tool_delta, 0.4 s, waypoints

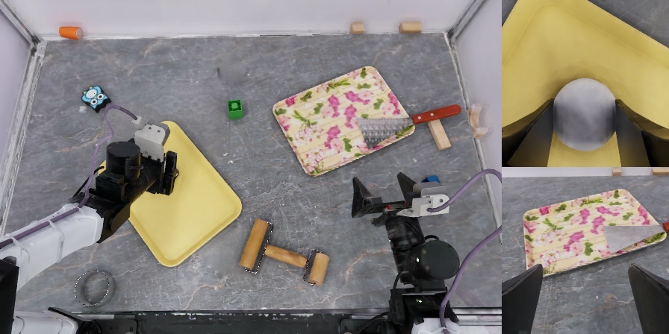R 241 679 227, -13 2 99, 99 6 13, 85. L -216 788 296, 26 65 71, 94 0 -34, 55. Camera 817, -2 94 35, 100 2 0

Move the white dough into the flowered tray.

R500500500 L523500482500500500459
